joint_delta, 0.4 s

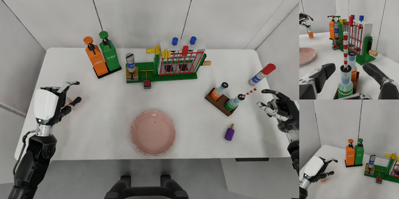R joints 12 -57 -1 2 53 -6 2, 391 -449 179, 53 84 -13, 85 -53 3, 44, tips 4 115 185, 6 182 179, 0 118 110, -25 125 117, -49 124 113. L joints 2 36 -7 -12 45 -6 20, 428 259 162, 70 -46 -55, 57 -11 82, 54, tips 6 113 192, 5 185 187, 10 119 114, 34 124 118, 58 125 113. Camera 151 2 717, 40 -3 -92, -2 -100 3

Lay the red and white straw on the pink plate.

R488518499464479534480497t500500500i500500500 L554533540490295496486499t500501500i500499500
